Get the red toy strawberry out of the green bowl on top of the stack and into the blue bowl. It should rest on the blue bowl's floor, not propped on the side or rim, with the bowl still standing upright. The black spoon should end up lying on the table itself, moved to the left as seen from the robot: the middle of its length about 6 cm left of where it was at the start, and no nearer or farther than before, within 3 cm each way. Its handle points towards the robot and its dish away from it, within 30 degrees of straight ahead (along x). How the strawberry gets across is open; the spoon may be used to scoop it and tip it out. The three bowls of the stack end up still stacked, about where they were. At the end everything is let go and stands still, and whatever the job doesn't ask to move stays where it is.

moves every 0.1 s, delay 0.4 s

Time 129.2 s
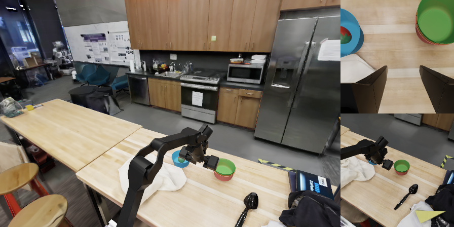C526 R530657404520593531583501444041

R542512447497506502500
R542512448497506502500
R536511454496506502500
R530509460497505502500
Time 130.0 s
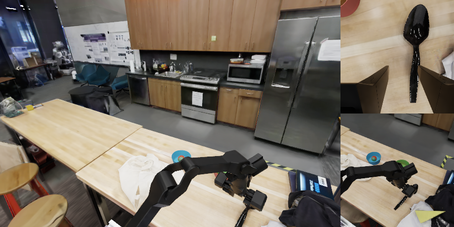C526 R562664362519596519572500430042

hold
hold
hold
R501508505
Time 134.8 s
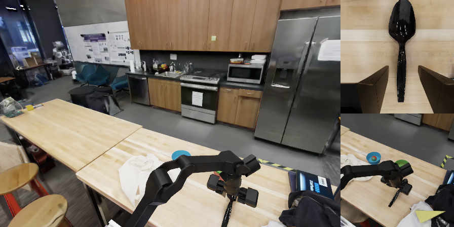C526 R553663365513597521585499447042

hold
hold
hold
hold
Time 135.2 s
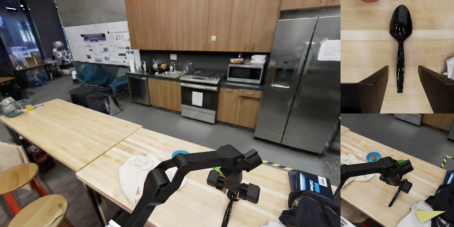C526 R553658364514597521585499447042

hold
hold
hold
hold
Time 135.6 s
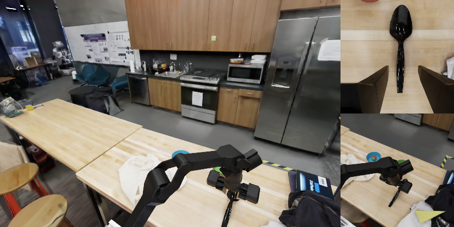C526 R553658364514597521585499447042

hold
hold
hold
hold
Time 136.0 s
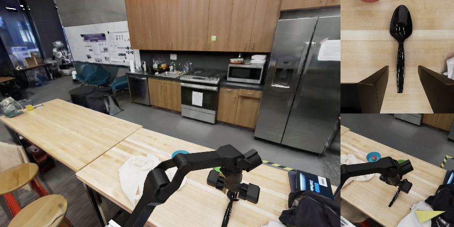C526 R552658364513597521585500447042

done
